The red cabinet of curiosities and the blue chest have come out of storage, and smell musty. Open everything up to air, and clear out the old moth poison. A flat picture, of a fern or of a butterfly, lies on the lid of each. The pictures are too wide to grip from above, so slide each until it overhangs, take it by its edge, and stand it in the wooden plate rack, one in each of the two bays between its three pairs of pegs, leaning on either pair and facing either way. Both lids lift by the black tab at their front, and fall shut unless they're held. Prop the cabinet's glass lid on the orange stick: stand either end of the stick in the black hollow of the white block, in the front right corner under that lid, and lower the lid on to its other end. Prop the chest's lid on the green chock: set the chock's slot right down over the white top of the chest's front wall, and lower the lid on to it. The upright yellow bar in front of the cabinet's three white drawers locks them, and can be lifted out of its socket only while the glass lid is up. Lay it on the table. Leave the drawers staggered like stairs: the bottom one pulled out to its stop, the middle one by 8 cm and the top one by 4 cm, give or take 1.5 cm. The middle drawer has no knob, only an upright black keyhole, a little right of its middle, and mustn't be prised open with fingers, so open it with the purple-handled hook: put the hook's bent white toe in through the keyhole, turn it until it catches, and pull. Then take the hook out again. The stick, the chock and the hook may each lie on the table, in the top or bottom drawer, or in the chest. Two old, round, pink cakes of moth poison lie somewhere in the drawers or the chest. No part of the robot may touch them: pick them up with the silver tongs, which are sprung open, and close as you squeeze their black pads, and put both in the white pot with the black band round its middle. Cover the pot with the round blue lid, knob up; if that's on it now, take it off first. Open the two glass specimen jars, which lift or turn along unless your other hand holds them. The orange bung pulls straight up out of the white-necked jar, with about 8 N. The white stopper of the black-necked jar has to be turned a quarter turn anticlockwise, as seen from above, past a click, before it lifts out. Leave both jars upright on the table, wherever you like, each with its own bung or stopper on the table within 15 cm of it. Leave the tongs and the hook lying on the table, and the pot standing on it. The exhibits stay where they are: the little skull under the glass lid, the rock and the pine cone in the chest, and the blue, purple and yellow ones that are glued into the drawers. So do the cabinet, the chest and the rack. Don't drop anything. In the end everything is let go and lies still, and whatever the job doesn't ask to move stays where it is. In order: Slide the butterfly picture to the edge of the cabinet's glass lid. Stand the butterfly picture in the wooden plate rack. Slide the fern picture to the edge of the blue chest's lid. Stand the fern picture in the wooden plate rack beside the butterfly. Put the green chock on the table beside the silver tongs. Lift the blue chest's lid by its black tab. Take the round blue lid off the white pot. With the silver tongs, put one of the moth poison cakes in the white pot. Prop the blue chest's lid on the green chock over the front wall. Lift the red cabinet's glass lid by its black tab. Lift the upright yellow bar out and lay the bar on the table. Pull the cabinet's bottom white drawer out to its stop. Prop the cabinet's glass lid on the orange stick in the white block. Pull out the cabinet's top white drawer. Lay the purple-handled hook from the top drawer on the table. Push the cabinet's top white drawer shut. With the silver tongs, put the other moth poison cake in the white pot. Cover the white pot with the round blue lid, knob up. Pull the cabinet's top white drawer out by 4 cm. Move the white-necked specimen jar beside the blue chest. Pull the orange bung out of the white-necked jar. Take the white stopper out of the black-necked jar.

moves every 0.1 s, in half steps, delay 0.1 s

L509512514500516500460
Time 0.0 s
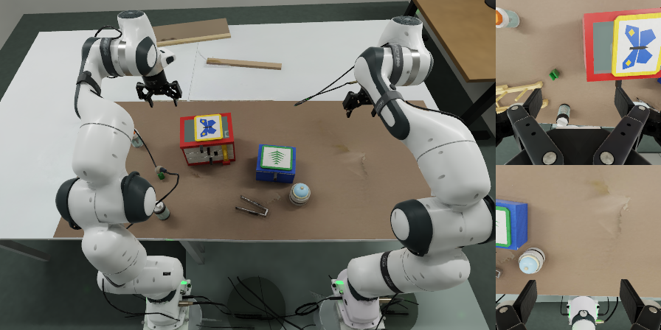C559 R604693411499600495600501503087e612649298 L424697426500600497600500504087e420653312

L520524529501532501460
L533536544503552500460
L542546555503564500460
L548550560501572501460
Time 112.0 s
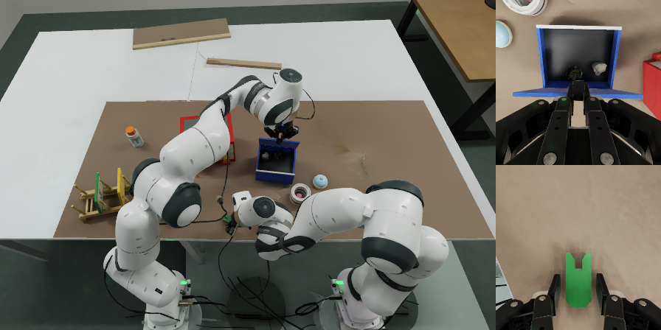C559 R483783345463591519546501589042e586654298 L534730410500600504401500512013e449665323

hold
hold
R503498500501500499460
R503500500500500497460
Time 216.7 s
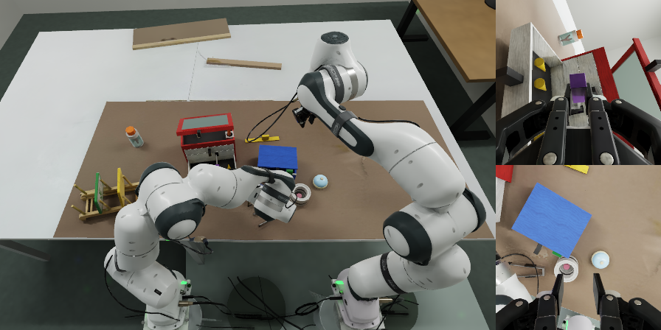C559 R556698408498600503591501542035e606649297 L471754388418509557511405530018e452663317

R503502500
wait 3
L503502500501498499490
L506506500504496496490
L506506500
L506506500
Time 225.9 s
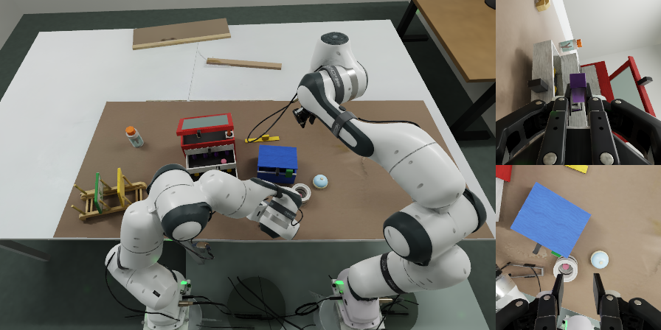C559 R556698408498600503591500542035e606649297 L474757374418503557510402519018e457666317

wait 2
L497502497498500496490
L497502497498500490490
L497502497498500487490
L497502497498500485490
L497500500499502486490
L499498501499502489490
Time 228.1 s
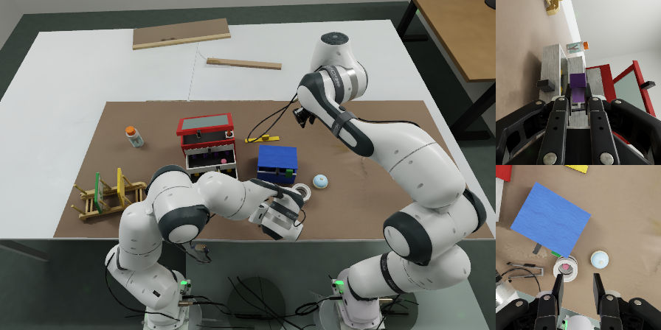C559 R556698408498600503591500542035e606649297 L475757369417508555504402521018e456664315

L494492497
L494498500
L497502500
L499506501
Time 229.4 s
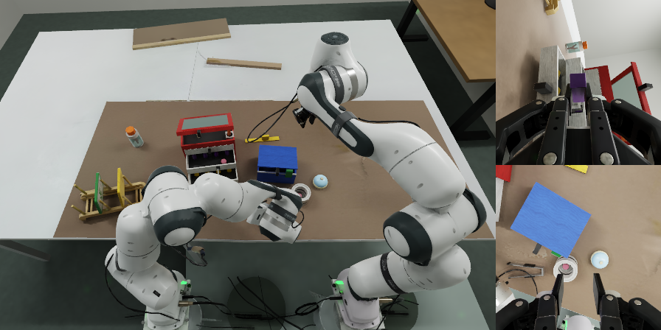C559 R556698408498600503591500542035e606649297 L474756368418509556503402520018e455662313

L471468463513490482490
L449462464525484469490
L425462473535476456490
L411464479540472450490
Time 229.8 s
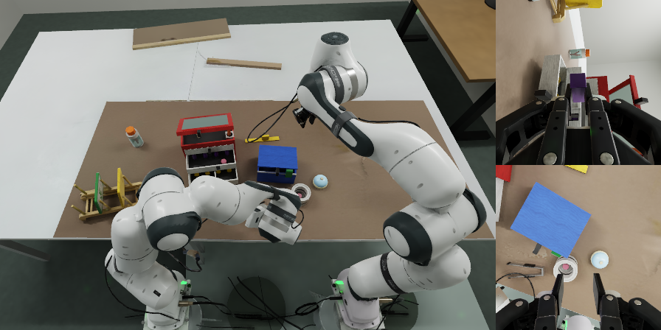C559 R556698408498600503591500542035e606649297 L468753362415516549486401508018e449657306

L400472488544466448490
L395478491547464448490
L387490497547462448490
L383498502550462448490
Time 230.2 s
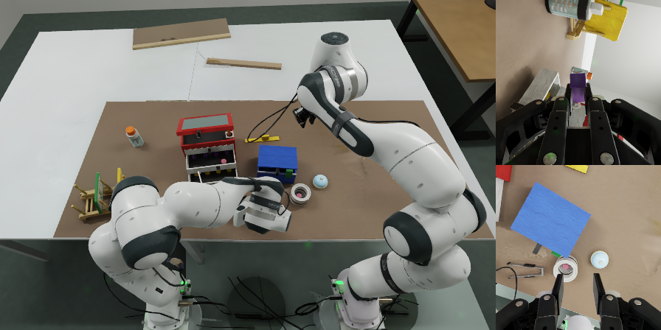C559 R556698408498600503591500542035e606649297 L456751361412528539464408485018e440652296

L373506506550462448490
L367512509553462448490
L363518517553464448490
L364524520553468448490
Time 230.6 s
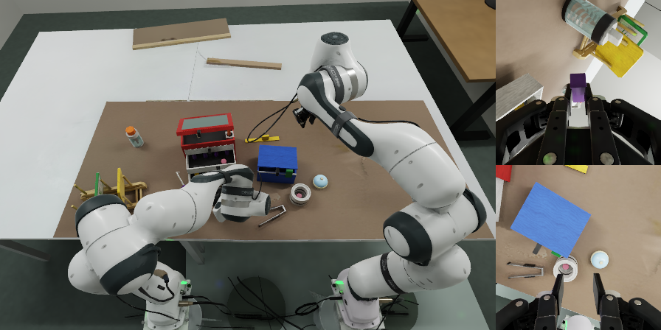C559 R556698408498600503591500542035e606649297 L438755364415543530448429453018e430648282

L378534530551468449490
L392538542551468449490
L411546563548466449490
L425554577546464450490
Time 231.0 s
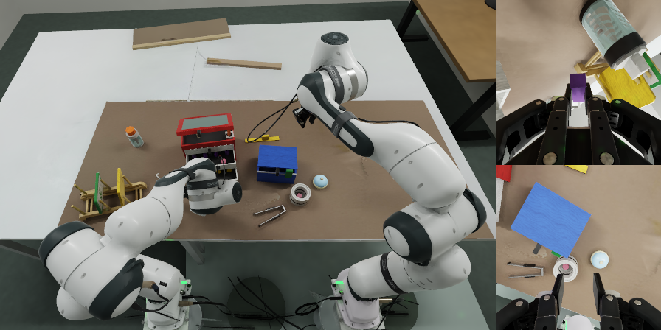C559 R556698408498600503591500542035e606649297 L421762370424560527443461428018e423648273

L439560585537466456490
L448566588532468462490
L462570568521478473490
L473570554512486484490
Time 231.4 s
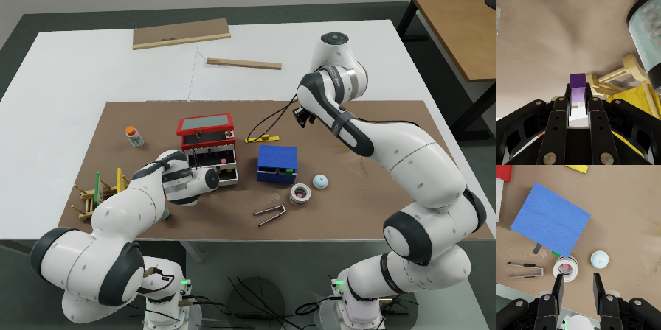C559 R556698408498600503591500542035e606649297 L412770380436571528451490414018e422648276

L482560538505492491490
L489548530
L488538522
L487530518
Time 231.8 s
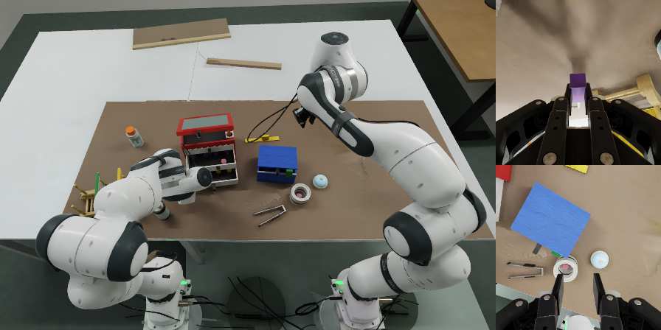C559 R556698408498600503591500542035e606649297 L410778383438574527454494411018e423648284

L488520516
L491514516
L492508517
L492506517
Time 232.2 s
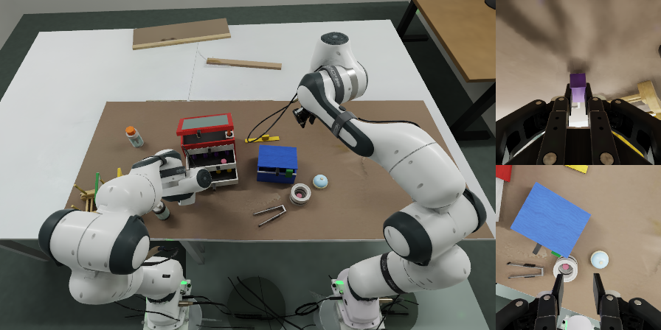C559 R556698408498600503591500542035e606649297 L410780382439574527454495411018e423648286

L492504517
L492504517
L494504516
L498504511
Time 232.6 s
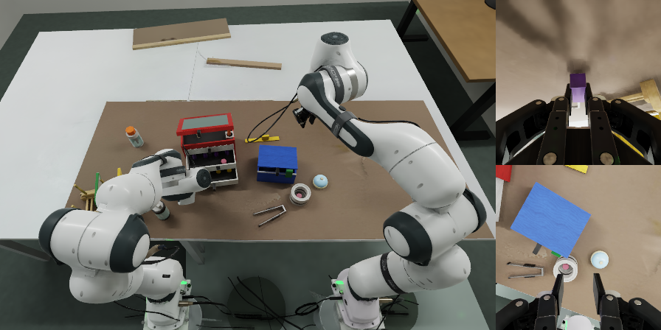C559 R556698408498600503591500542035e606649297 L409780384438574528454494412018e422648288

L499504507
hold
hold
L500496497
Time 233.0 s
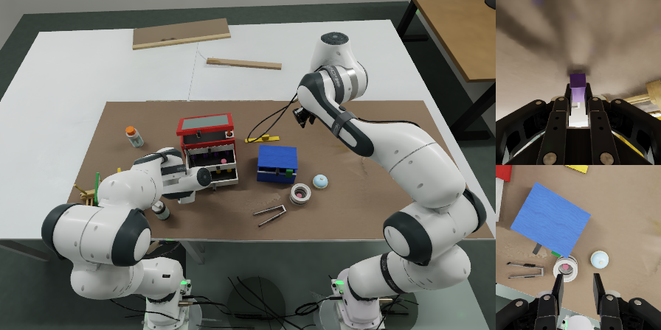C559 R556698408498600503591500542035e606649297 L409781385438574527453493412018e422648290

L498494496
L498494496
L498494496
L498494496
L500494497
L500494497
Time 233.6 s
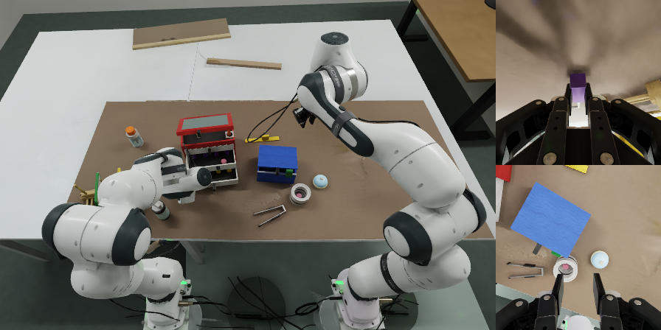C559 R556698408498600503591500542035e606649297 L409781385438573527454493412018e423648290

L500494497
L500496497
L500496497
hold
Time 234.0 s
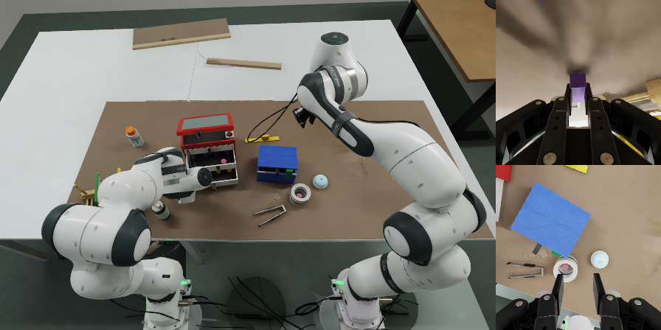C559 R556698408498600503591500542035e606649297 L409780385437573528453493412018e423648290

L498500496
L500502494
L500502494
L500502494
L500502497
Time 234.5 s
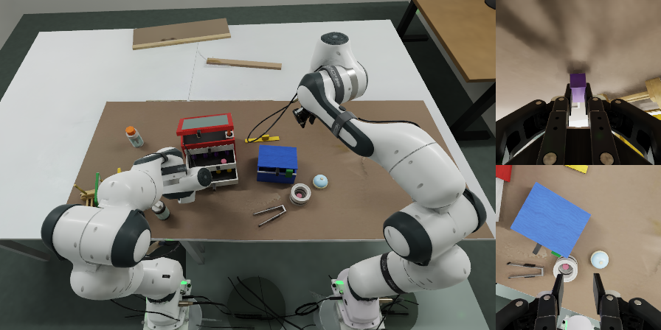C559 R556698408498600503591500542035e606649297 L409780385437573528453493412018e422648289

hold
hold
hold
R496520483502490504532 L500500500500500500516
R493538466506480508532 L500500500500500500516
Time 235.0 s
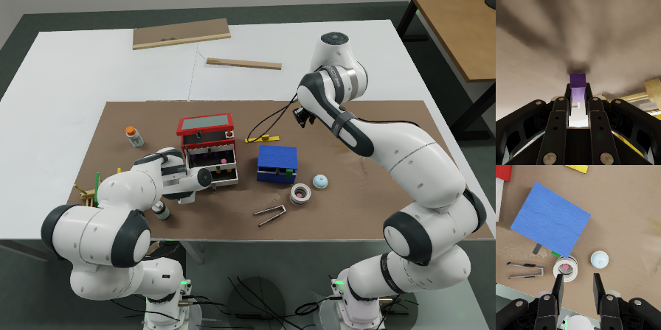C559 R556698408498600503590500543037e606649296 L409780385437573527454493412018e422648289

R486568441508464512531 L501500499500500500516
R484590416509454517517 L501500499500500500509
R481602399509446519500
R480608391512442522500
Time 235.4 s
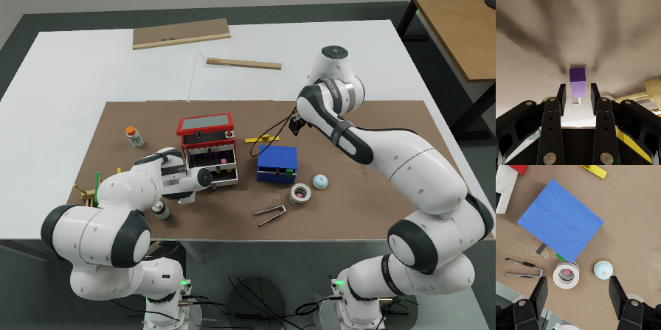C559 R551708403490599505579505561068e608648289 L409780385437573528453493412034e422648289

R476610389511440524500 L507476493
R476612392513438525500 L511452485
R475612394511438526500 L512424481
R474612398511438526500 L510404480499502501500
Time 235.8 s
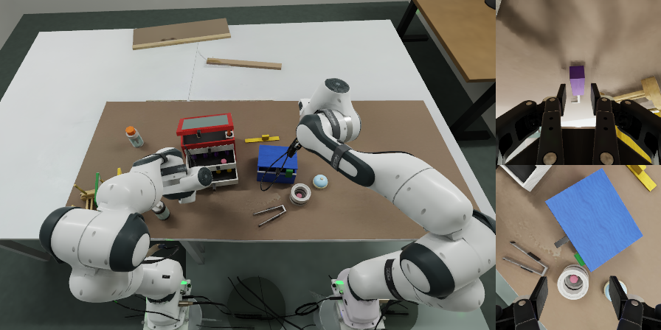C559 R545725390477597504554509583068e611648279 L410776384437573527455494411034e422648284

R471612398511436526500 L486388479499496501500
R468610401513436528500 L465382479499490501500
R467612403510436528500 L441378482499486501500
R467612405510436528500 L430378485497484500500
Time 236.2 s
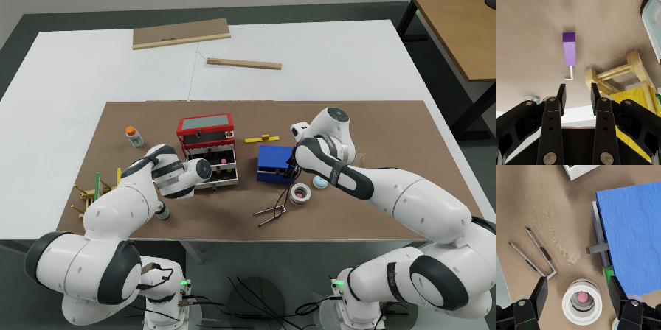C559 R537744376464593497518510598068e614648276 L406758380435573523461494408034e420649268

R467612408510436528500 L423376490497480500500
R463614413510436528500 L420376493496480499500
R463612415510438525500 L416374497496478499500
R463612421508440524500 L413374497496478499500
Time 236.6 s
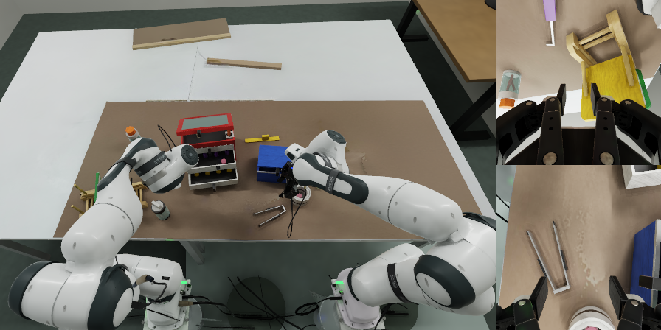C559 R532758365455589489487506599068e614648279 L396742378433573516471494405034e418651259

R470594432507452519500 L411374500496476499500
R476578443507462517500 L409372499496476499500
R485552460505476512500 L407372502494476500500
R491532468502486510500 L405372503494476500500
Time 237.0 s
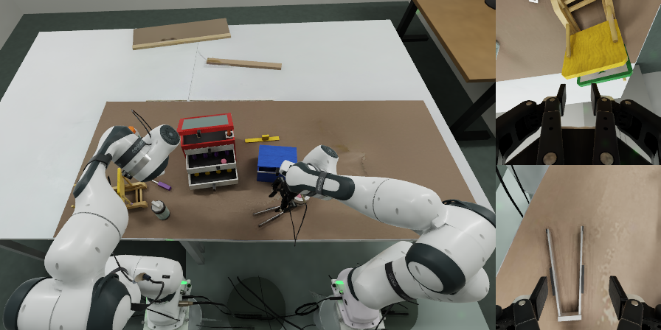C559 R527770356451585481464501593068e611648285 L383724376432573507483494402034e417652254

R499518475499492507500 L408376506494476500500
R505512477499496504500 L411380506494476500500
R506510481 L415392501497478500500
R505508483 L421404498497480500500
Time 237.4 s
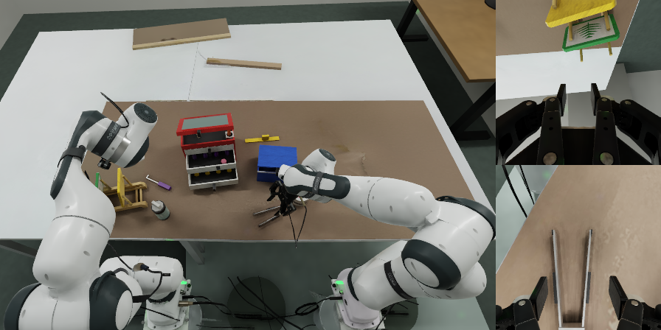C559 R527772354451585479461500592068e610648286 L370706373432573500495495400034e418652254

R503506484 L444438503497486500500
R503504484 L464464510496492502500
R505504486 L481484518494496503500
R505504488 L488494519493498502500
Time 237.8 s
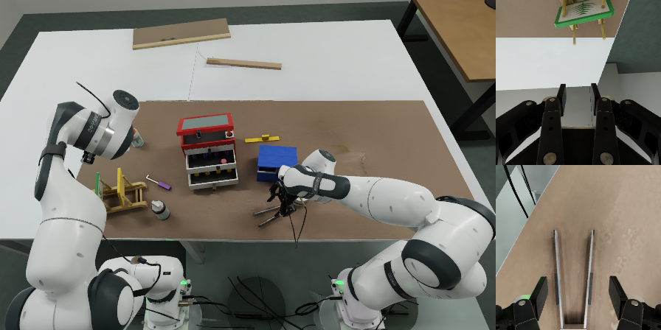C559 R527772353451584478461501592068e610648287 L364698371433574497500496400034e418652255

R504502493 L488494519493498502500
R503498497 L488492519493498502500
R501496499 L490492518
R501494499 L492494512
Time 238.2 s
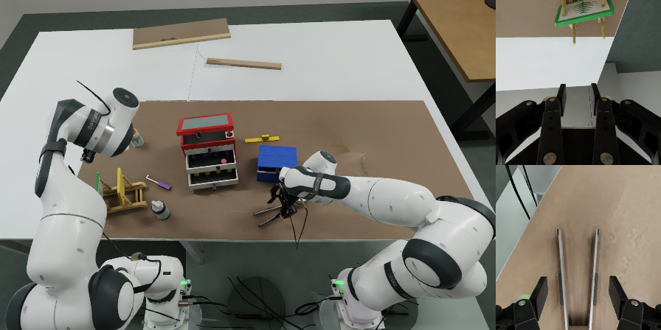C559 R527773353450584478461501592068e611648287 L363698373432573495501494400034e418651257

R501494499 L496496507
R501496499 L500498500
hold
L503500494
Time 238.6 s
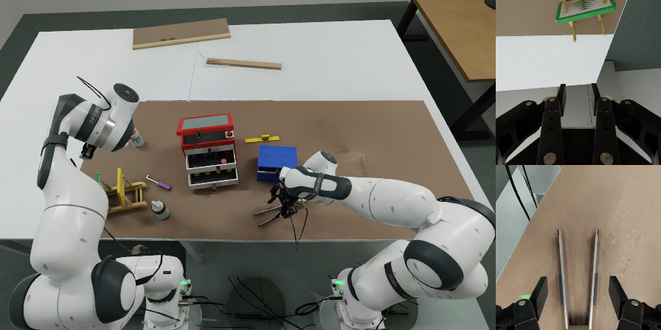C559 R527773352450584479461500592068e611648286 L363698374432573493502492400034e419651260

L501500496
L501500496
L501500496
L501500496
L501500496
L501502496
L501504496
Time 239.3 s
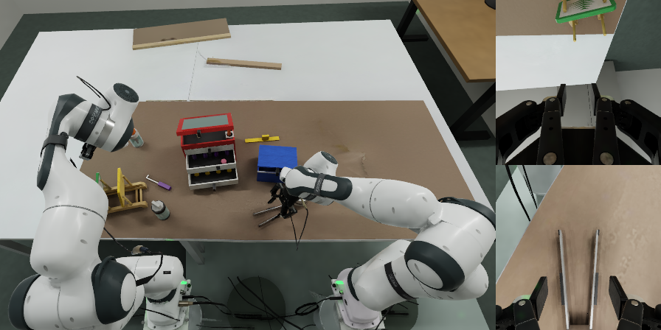C559 R527773352450584479461500592068e611648286 L363697374432573494501493400034e419651259

L500504497
L500506497
L500506497
hold
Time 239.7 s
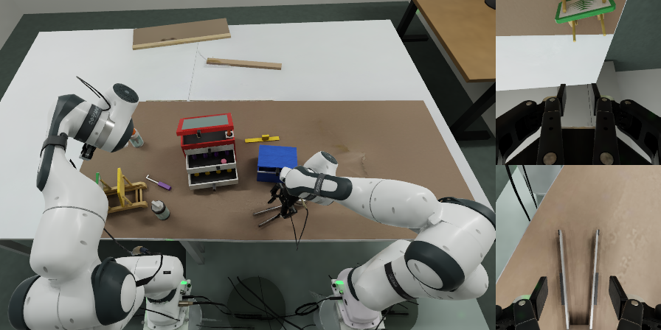C559 R527773352450584479461500592068e611648286 L363698373432573494501493400034e419651259

hold
hold
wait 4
R493516502
R486532504501498501500
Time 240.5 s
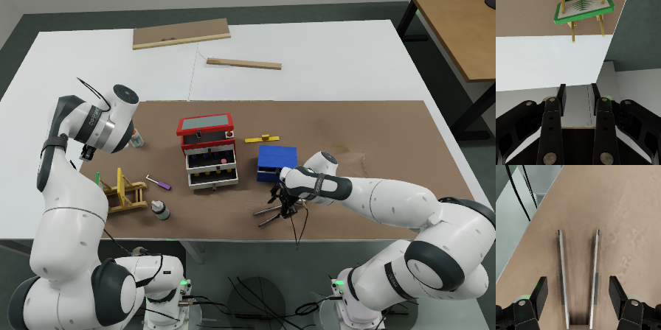C559 R527773352450584479461500592068e611648286 L363698373432573494501493400034e419651259

R483546501
R482556500
R484554494
R487550491500498497500
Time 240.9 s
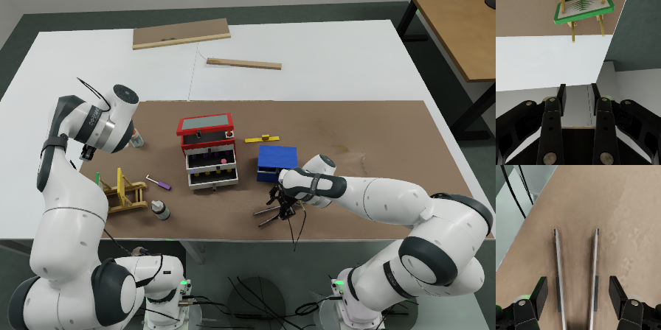C559 R526779352449583479462500593068e607648290 L363698373432573494501493400034e419651259

R487534494
R489520498
R492508500
R492504503
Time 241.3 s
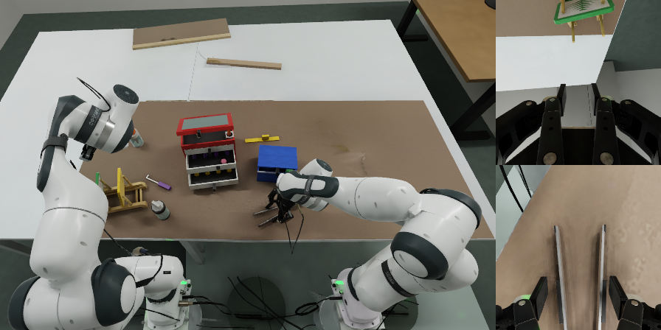C559 R525782351450584479463501593068e605649292 L363698373432573494501493400034e419651259

R493502505
R493502505
R494502503
R494502503
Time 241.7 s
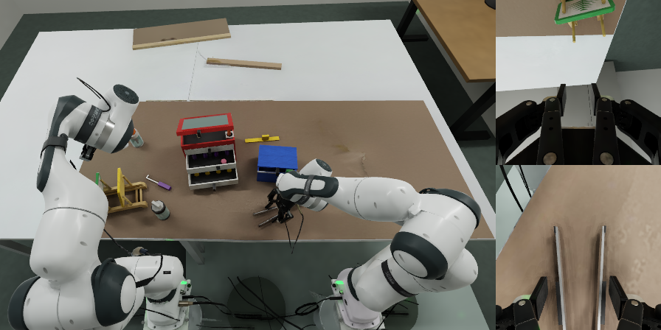C559 R525782351450584479461500592068e605649292 L363698373432573494501493400034e419651259

R497502503
hold
hold
hold
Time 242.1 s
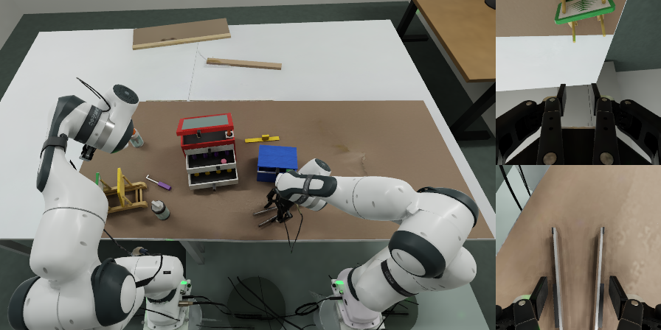C559 R524783351450584479461500592068e604649293 L363698373432573494501493400034e419651259

R500500500500500500476
R501498499500500500476
R501498499500500500478
R501500499500500500494
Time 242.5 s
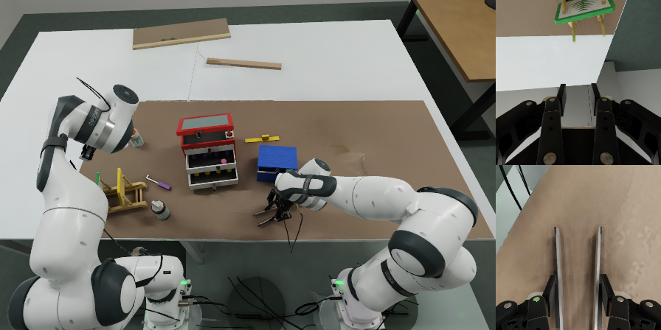C559 R524782351450584479461500592044e604649293 L363698373432573494501493400034e419651259

hold
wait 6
R504478496
R505456491497500500500
R497430500500496497500
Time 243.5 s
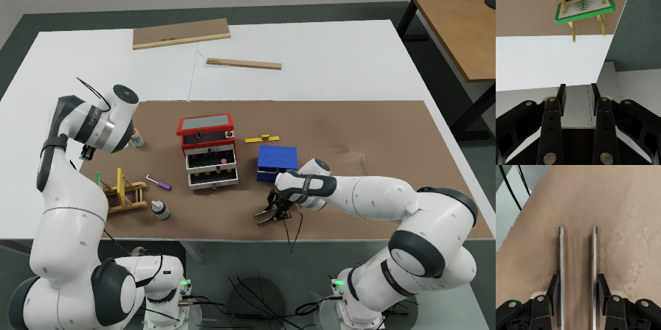C559 R524782352450584479461500592044e605649292 L363698373432573494501493400034e419651259

R489410509504490496500
R473394532514476488500
R459390552522466479500
R447392568528458469500
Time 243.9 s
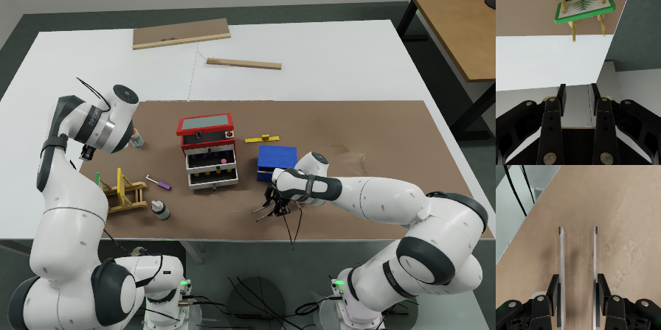C559 R520771355455587480451495587044e607648289 L363698373432573494501493400034e419651259

R442396577531456463500
R439404585535458456500
R438410592539462451500
R440418599544468448500
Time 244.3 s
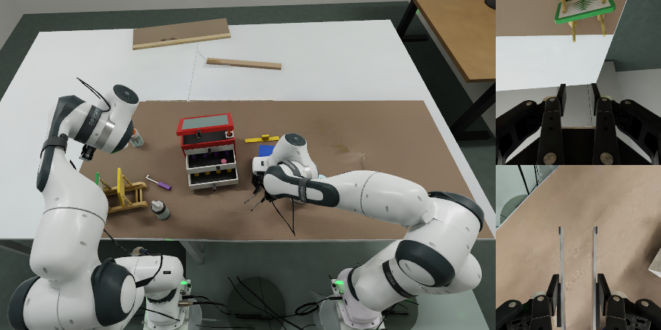C559 R511755364476597491430489570044e604649290 L363698373432573494501493400034e419651259

R439420604548474447500
R436420607557480449500
R433418610561484453500
R425424613566486457500
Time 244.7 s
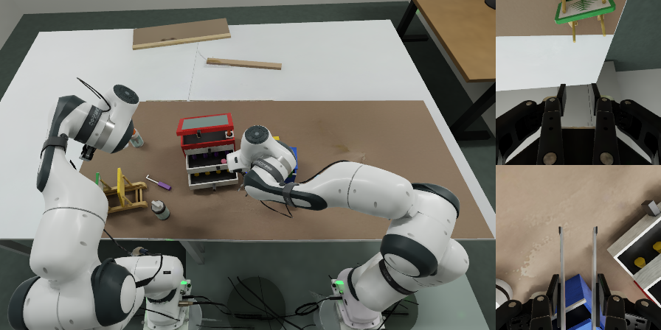C559 R501744377499598518416489554044e596651296 L363698373432573494501493400034e419651259

R422430616569488460500
R415450620570488461500
R411468625572488462500
R410490623569488463500
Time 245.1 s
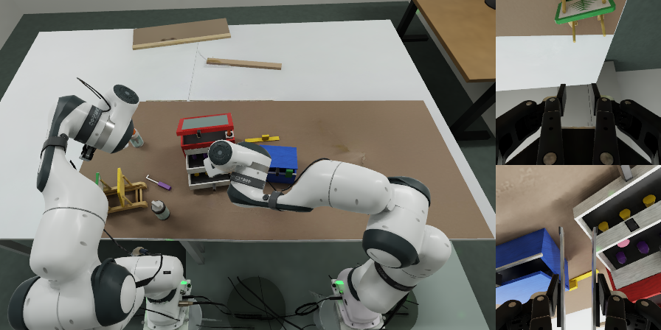C559 R490737390512585551408490538044e585656302 L363698373432573494501493400034e419651259

R413504620566488463500
R423510606561488466500
R434512591558486469500
R458498567543492479500
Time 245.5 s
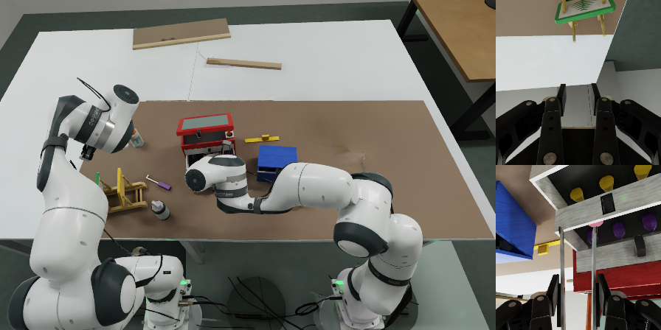C559 R478742403518564574403499524044e573663308 L363698373432573494501493400034e419651259

R478482545531500490500
R492466533521506498500
R498464526516506501500
R501466525514506502500
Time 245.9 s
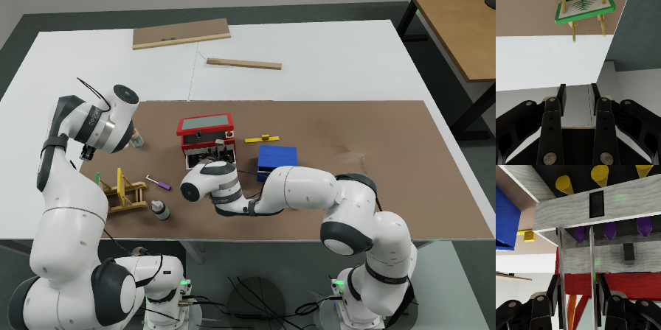C559 R475744405519558579402502521044e568667310 L363698373432573494501493400034e419651259

R503468524514506502500
R502476518511506502500
R499486510507504501500
R499496504
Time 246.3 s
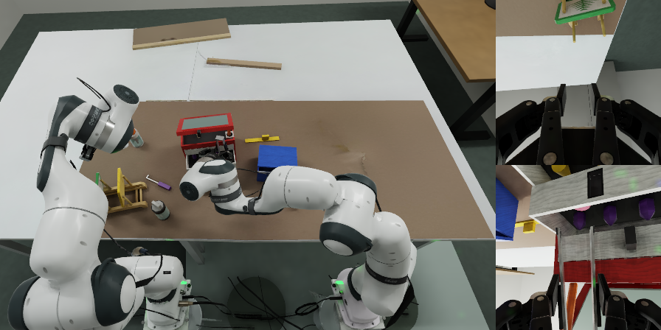C559 R475740408520554582403500524044e567667310 L363698373432573494501493400034e419651259

hold
hold
hold
hold
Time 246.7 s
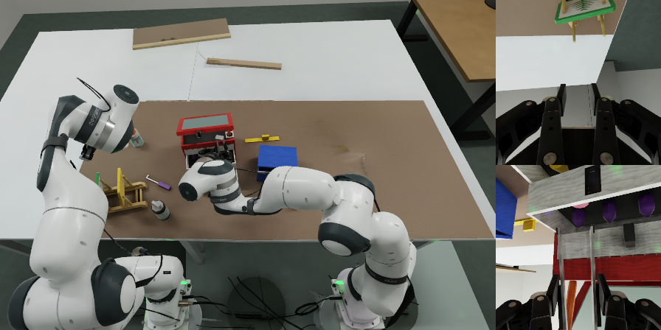C559 R475740409520553582403500524044e567668310 L363698374432573494501493400034e419651260

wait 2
L498506523
L495514547501502501500
L493526577500504500500
L491532600499506501500
L489538617497506500500
